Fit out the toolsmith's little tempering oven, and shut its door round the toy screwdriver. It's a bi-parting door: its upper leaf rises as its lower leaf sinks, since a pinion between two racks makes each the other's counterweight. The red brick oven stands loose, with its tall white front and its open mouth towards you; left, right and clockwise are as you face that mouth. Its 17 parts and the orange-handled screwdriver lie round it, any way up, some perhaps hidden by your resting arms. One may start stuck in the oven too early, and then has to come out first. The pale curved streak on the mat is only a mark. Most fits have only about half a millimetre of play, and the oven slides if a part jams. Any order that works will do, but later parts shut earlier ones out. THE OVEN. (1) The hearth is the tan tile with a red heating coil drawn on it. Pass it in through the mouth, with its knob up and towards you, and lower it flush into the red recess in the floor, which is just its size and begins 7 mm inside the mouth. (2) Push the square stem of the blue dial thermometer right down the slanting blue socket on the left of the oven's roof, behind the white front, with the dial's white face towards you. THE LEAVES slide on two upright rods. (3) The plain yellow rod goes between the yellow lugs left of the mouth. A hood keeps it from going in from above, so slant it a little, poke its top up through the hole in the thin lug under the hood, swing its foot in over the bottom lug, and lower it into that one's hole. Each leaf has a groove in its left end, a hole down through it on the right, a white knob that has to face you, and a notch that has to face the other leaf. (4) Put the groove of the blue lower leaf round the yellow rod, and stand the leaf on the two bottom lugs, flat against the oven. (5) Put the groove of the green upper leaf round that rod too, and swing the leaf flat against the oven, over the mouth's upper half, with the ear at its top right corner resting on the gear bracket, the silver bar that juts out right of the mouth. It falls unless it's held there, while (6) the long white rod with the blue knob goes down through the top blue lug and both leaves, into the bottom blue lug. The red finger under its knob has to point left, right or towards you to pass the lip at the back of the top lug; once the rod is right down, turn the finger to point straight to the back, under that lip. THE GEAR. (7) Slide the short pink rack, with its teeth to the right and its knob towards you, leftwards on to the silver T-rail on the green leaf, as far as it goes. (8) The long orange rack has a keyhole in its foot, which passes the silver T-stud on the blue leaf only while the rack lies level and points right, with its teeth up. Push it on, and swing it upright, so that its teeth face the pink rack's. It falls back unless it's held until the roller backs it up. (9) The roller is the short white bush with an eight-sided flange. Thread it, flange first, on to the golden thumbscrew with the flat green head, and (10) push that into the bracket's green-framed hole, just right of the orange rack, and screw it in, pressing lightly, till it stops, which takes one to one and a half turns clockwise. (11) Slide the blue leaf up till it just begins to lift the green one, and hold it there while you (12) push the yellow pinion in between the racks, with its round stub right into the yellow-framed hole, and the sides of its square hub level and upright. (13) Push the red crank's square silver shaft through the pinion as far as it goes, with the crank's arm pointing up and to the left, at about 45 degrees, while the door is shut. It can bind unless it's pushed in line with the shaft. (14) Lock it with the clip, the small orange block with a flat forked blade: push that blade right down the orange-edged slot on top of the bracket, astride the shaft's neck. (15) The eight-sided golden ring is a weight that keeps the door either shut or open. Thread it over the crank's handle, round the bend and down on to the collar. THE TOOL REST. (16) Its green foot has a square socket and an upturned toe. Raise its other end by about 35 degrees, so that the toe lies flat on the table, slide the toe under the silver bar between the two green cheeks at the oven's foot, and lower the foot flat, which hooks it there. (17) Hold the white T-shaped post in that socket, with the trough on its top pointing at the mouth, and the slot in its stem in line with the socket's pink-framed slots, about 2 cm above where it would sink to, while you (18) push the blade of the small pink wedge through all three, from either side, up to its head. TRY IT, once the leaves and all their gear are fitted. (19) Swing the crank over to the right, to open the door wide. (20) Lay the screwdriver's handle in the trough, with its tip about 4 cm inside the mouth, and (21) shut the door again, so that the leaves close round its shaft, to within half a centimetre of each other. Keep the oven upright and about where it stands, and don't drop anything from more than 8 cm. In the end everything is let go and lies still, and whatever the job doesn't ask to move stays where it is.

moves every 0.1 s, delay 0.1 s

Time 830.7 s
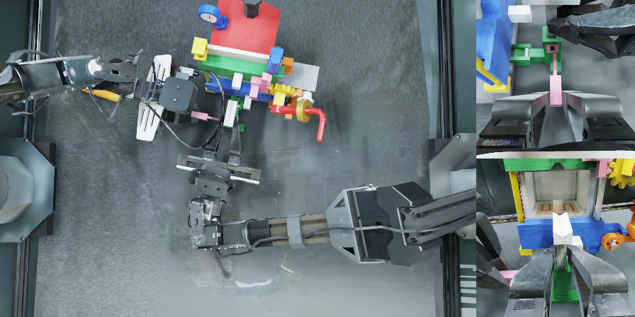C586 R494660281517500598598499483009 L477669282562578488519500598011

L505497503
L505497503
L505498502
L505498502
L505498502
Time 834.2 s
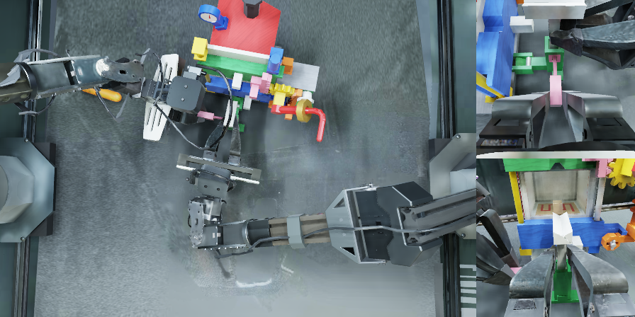C586 R494660281517500598598499483009 L480669283562577488519500598011

L504500500
L503501500
hold
hold
hold
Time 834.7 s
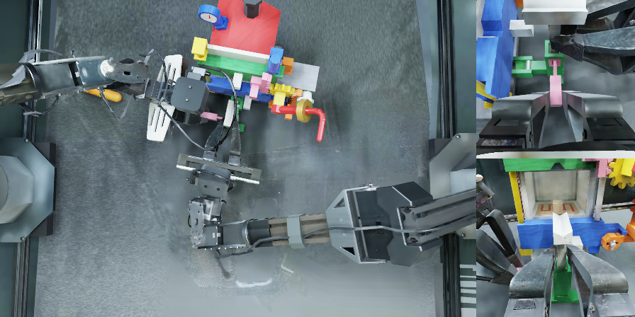C586 R494660281517500598598499483009 L482669282562577488519500598011

L501500501
L502499501
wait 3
L501498500
hold
L501499500
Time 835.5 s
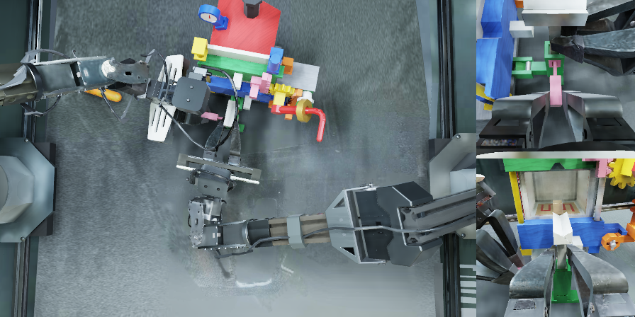C586 R494660281517500598598499483009 L482669282562577488519500598011

hold
L502500500
L502500499
L502499499
L501500499
L502499499
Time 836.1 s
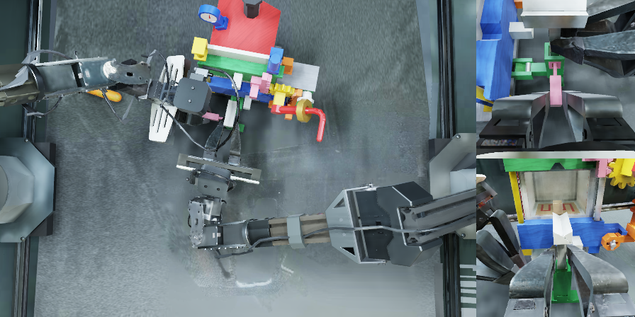C586 R494660281517500598598499483009 L483669282562577488519500598011

L502499499
L502499499
L502499500
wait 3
L502499500
L502499500
hold
L502498499
L502498499
L502498499
hold
L502499500
L502500500
hold
hold
L501500499
L501499499
hold
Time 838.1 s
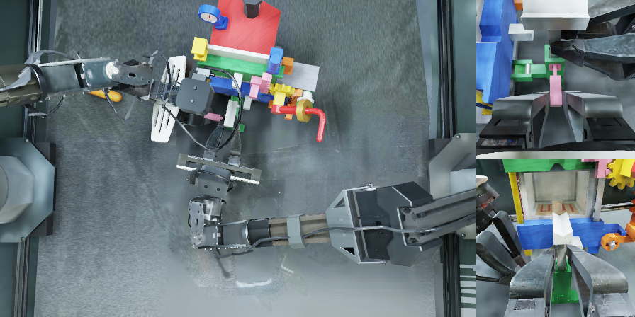C586 R494660281518500598598499482009 L483669282562577488519500598011

hold
hold
hold
hold
hold
hold
L500499499
hold
hold
hold
hold
hold
hold
hold
L499499500
hold
hold
hold
L500500500
L500500500
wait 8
R500499500
L501499500
L501500499
L502500500
L503500500
L503500499
L504500499
L505500499
L505500499
L505500499
L506500499
L506500499
L507500499
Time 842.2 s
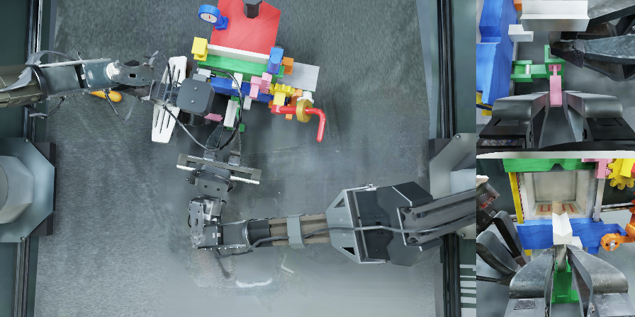C586 R494660281518500598598499482009 L484669282562577488518500598011

L508500499
L508500498
R500500500 L500500500
R500500500 L500500500
L499501500
hold
